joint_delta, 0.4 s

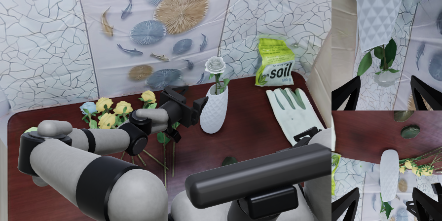R joints -74 92 -124 -114 -122 16 -3, 237 -284 192, 63 29 -72, -41 91 0, 69. L joints -59 27 -100 -85 -110 31 -3, 441 -94 224, 51 -83 -23, 82 55 -13, 65. Camera -166 165 1138, 53 -15 -83, -28 -96 0

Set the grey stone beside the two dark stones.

R500500500500500500500501 L492521492484499509506501
